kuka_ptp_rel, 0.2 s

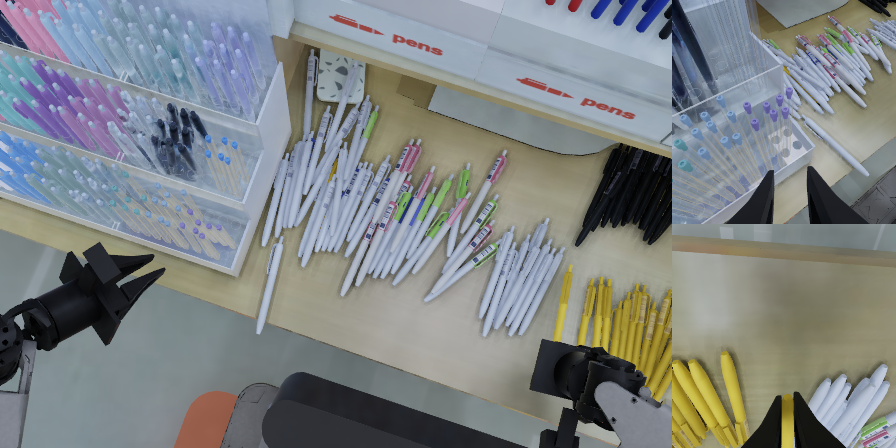R joints -12 -67 53 131 65 30 64, 323 -200 56, 19 10 -98, -9 99 9, 8. L joints -55 13 36 -139 12 21 52, 255 328 182, 72 -49 -50, -57 -82 0, 20. Camera 154 53 1193, 22 7 -97, 32 -95 0

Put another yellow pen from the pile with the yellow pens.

R: PTP_REL {A1 1.12, A2 -2.42, A3 0.13, A4 -1.49, A5 2.22, A6 0.05, A7 -4.06}
R: GRIP(1.6)
L: GRIP(20.6)
